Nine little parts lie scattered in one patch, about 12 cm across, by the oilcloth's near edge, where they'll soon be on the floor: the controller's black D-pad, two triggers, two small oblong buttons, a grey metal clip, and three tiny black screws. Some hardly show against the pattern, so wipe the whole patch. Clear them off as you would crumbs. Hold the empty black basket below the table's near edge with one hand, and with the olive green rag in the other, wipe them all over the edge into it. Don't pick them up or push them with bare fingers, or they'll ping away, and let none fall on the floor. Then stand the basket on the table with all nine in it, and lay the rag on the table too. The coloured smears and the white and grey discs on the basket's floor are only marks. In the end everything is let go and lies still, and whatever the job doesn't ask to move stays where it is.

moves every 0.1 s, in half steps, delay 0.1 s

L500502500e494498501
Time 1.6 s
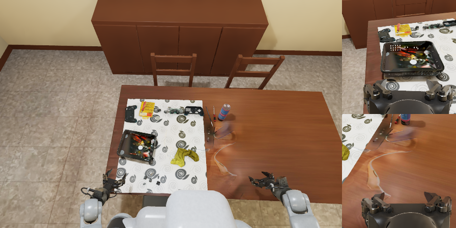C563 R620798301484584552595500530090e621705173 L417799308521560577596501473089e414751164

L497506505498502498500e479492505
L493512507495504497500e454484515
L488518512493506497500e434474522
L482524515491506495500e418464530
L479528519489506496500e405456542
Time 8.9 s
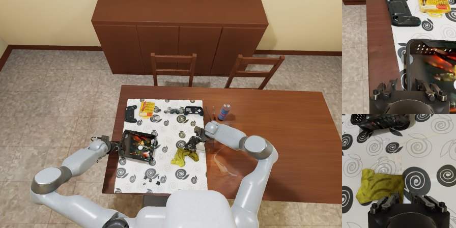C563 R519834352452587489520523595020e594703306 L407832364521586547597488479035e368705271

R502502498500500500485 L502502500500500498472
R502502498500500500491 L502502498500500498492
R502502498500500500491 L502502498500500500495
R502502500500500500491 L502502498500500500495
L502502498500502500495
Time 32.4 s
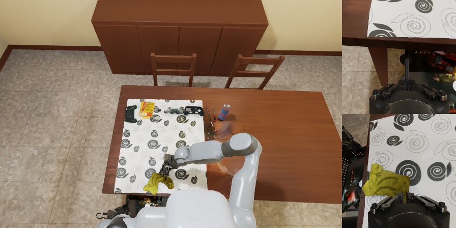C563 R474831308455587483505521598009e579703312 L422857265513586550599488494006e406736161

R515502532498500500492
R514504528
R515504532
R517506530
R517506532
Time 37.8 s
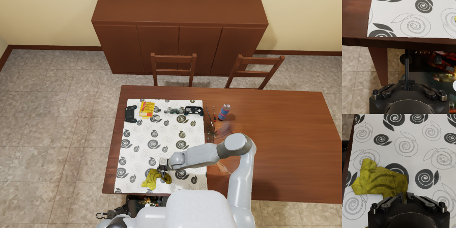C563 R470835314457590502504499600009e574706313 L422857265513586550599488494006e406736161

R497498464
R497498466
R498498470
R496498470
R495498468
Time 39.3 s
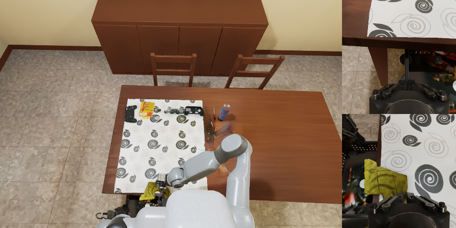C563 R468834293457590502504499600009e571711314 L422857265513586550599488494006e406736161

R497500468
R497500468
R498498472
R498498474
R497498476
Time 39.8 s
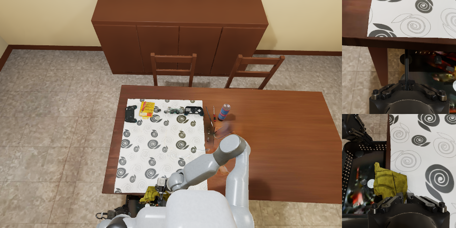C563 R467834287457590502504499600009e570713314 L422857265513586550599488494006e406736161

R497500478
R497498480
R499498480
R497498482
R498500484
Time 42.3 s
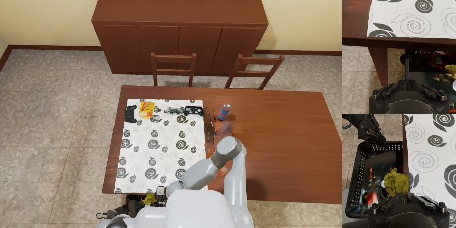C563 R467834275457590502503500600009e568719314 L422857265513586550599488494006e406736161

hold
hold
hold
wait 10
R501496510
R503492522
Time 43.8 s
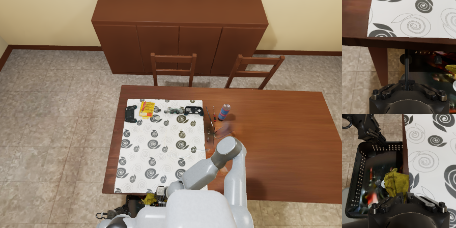C563 R467834275457590502503500600009e568719314 L422857265513586550599488494006e406736161

R505490532
R504490538
R504490538
R504488538
R505490534
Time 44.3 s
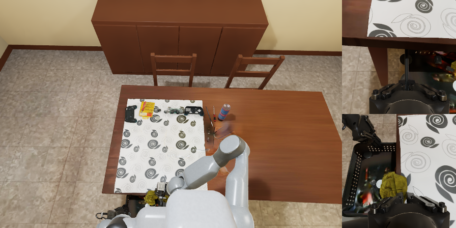C563 R467832281457590501503500600009e571714314 L422857265513586550599488494006e406736161

R507494533498500500492
R509498533494500501492e512468498
R512498541494500501492e512466498
R516498540496500499492
R516500540496500499492
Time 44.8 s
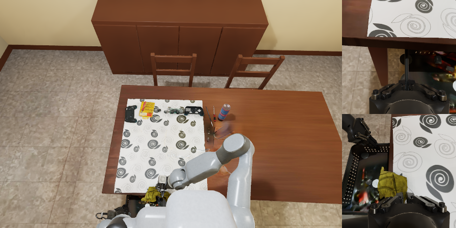C563 R469831287457590496502505600009e573708313 L422857265513586550599488494006e406736161

R513500536494500501492
R513500534496500501492
R513500534496500501492
R515500534494500501492
R516502538494500499492e504478497
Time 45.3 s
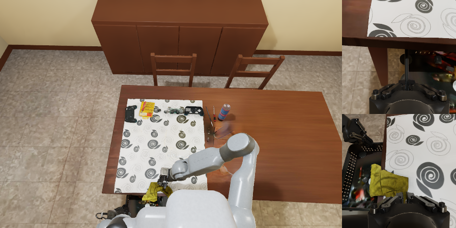C563 R472830294456589490500511599009e577704313 L422857265513586550599488494006e406736161

R516502538494500499492e502480498
R515502536494500501492
R515502534494500501492
R515502532494500499492
R513502532
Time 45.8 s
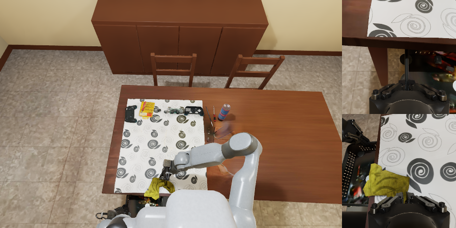C563 R475830300456588483500518598009e578702312 L422857265513586550599488494006e406736161

R515504534498500500492
R517504532
R517504536496500501492
R517504534
R518506538498502498492
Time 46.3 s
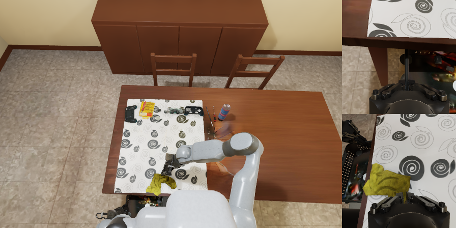C563 R478831307456587480498522598009e579701312 L422857265513586550599488494006e406736161

R514504528
R515504530
R516506528
R517508532
R517508532
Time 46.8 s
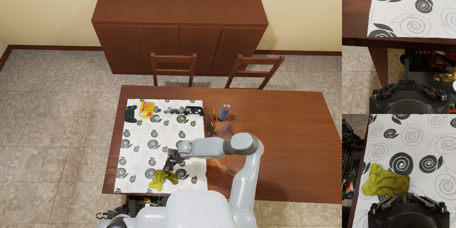C563 R481832313456587479499523597009e579701312 L422857265513586550599488494006e406736161

R517506530
R516506528
R516506526
R513506518e510512499
R510506515e512514498
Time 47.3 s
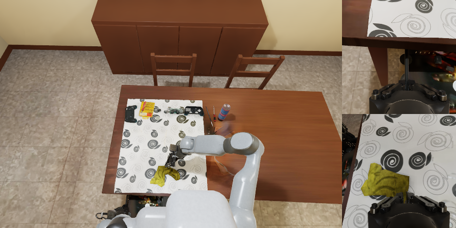C563 R484833320456588479499523597009e580701311 L422857265513586550599488494006e406736161

R508504513
R511504517
R511504517
R510506515
R510506513
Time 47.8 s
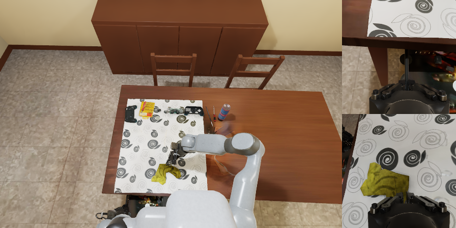C563 R485833323456588479499523597009e581702311 L422857265513586550599488494006e406736161

R510506511
R508506511
R508504511
R507504509
R507504507e508512499
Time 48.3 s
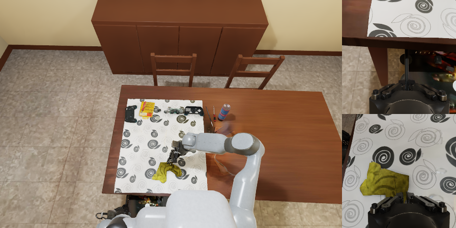C563 R487834326456587479500523597009e581703311 L422857265513586550599488494006e406736161

R507504507e508514499
R505504507
R505504509
R505502509
R505502509
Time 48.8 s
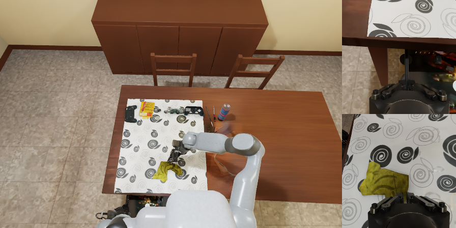C563 R488835327456588479499523597009e582704311 L422857265513586550599488494006e406736161

R505502507
R505504507
R505504507
R505504503
R504504499
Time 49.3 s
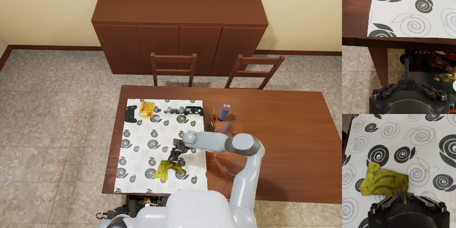C563 R488835329456588480500523597009e582705311 L422857265513586550599488494006e406736160

R504504499
R504502499
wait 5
L500500470
L499500439
L500502441
L494490448
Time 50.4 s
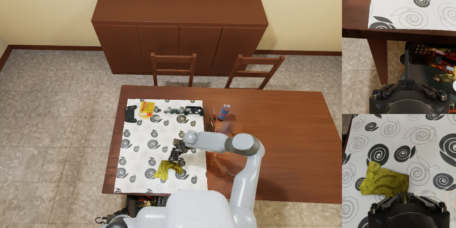C563 R489835329456588479499523597009e582705311 L422857259514586550599488494006e407731158

L494474444
L493450454
L494428485
L493414507
L494414503
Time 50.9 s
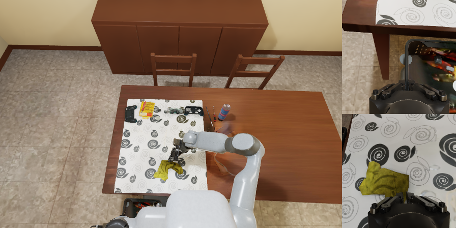C563 R489835329456588479499523597009e582705311 L420846250513586550599488495006e409716154

L492416501
L491416505
L478422515
L470428527e523472493
L479460519e521494491
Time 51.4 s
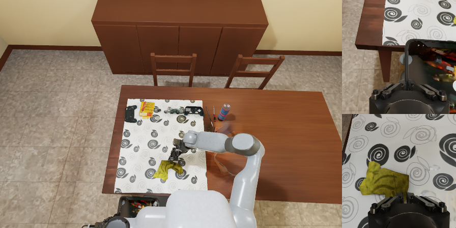C563 R489835329456588479499523597009e582705311 L416826252514586549599487495006e411701152

L491484509
hold
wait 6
L497502507e490504503
L485506524502498500495e464510515
L469512549504496499495e430520532
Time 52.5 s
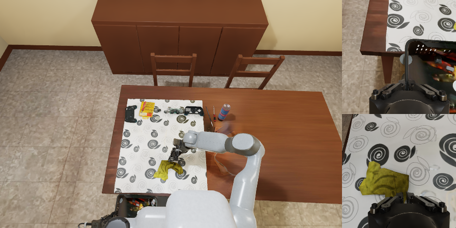C563 R489835329456588479499523597009e582705311 L414823255514586550599487495006e411700153

L456516573504496499495e401530553
L449518596502496500495e381536574
L446518613502496500495e374536595
L448514627502496502495e379534615
L451510635501494504495e389528627
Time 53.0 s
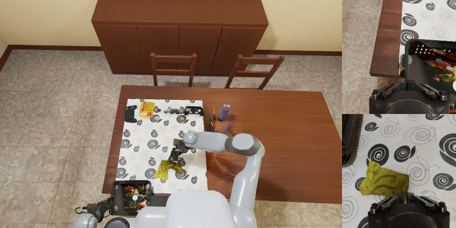C563 R489835329456588479499523597009e582705311 L404826277513584552599485500006e386707170

L463504635499496504495e404524633
L474498627499496504495e424516628
L482494612e444510615
L490494586499498504495e463504590
L492496554e480504556
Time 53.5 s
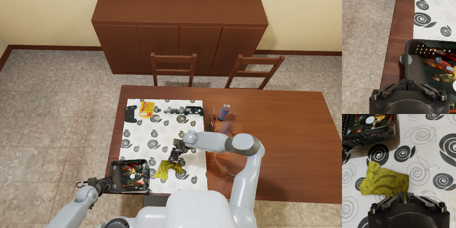C563 R489835329456588479499523597009e582705311 L398827307509586551599486505006e365711199

L496496525e493502523
L493500507
L496500503
L496500503
hold
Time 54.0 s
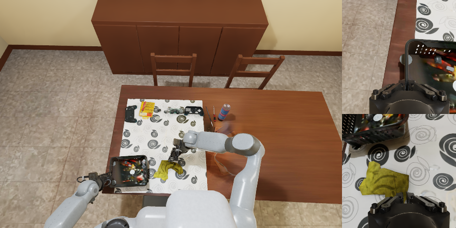C563 R489835329456588479499523597009e582705311 L397826311508586551599488505006e363712206

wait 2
R500500500498500500514 L498512502
R500500500498500500513 L500524502
R498502500500500500510 L500532498
R497502496 L500518498
R497500496 L498512498
L500512500
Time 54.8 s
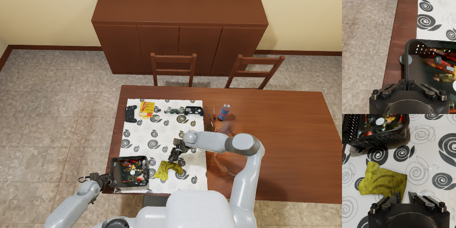C563 R489835330456588479500523597021e582704311 L397831312508586551599488505006e362711210

R504490499 L500510500500500500535
R508480503 L502504500500500500535
R516472510 L500502498500500500528
R514478510 L500502498500500500509
R511482508 L499492492
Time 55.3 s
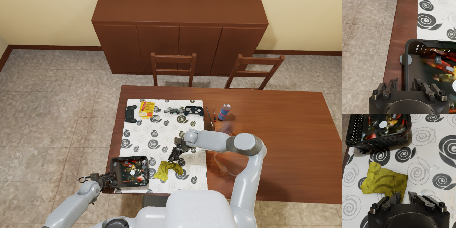C563 R490832330456587479499523597021e583702310 L397832312508586551599488505039e362711211

R511484506 L498482486
R511482508 L500474484
R511482508 L500474484
R511482506 L500474484
R511486506 L500480488
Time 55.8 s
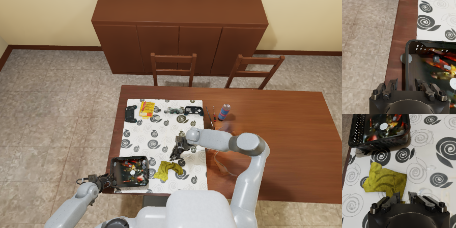C563 R492828331456587479499523597021e585699309 L396827309507586551599488505040e364711204

R511486506 L500480488e506484483
R511484506 L500478484e507480481
R511482508 L499474482
R511482508 L499474482
R513482508 L500474484
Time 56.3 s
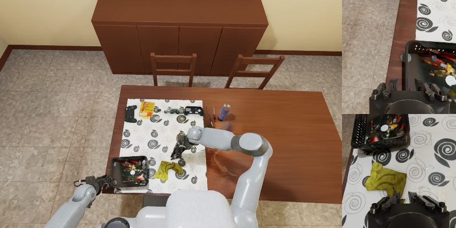C563 R494824332456587478499524597021e587697308 L396821305508586551599488505040e366708197

R511486506 L500480488
R507492505 L501490494
R505498503
R504498501
R505498503
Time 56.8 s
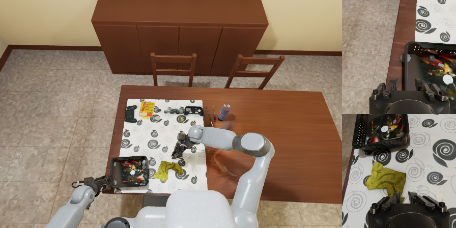C563 R495822332456587479499523597021e588695308 L395818304508585551599488505040e368708193

R502498502
hold
hold
hold
hold
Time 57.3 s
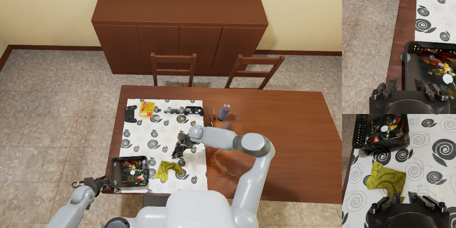C563 R495822332456587479499523597021e588695308 L396818304508586551599488505040e368708193

hold
hold
hold
hold
hold
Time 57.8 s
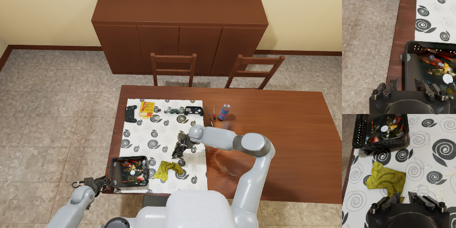C563 R495822332456587479499523597021e588695308 L396818304508586551599488505040e368708193

hold
hold
hold
hold
hold
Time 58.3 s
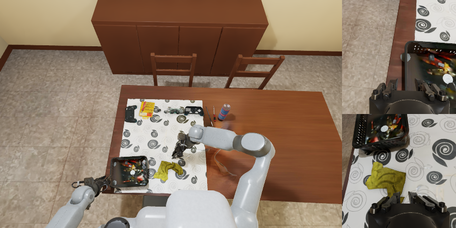C563 R495822332456587479499523597021e588695308 L396818304508586551599488505040e368708193

done
